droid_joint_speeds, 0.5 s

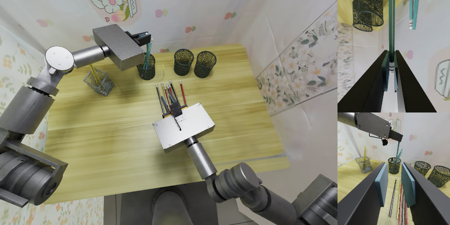R joints 124 -95 -145 -89 -24 51 45, 432 12 198, 89 38 -25, 40 -91 4, 19. L joints -126 -100 113 -58 -55 34 -130, 659 85 220, 61 -74 -29, 77 64 -4, 6. Camera 251 28 640, 30 -4 -95, -2 -100 3

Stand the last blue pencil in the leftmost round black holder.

[0.00, 0.00, 0.00, 0.00, 0.00, 0.00, 0.00, 0.76, 0.00, 0.04, 0.07, 0.21, -0.35, -0.15, 0.32, 1.00]
